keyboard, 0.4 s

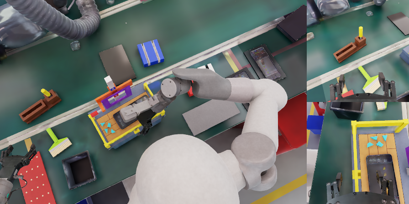R -67 885 180, -54 78 -31, -52 -2 85, 70. L -455 822 80, -4 58 81, 100 0 5, 70. Camera 1037, 0 96 29, 100 0 0

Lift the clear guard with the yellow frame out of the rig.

R> a2 f16 s2
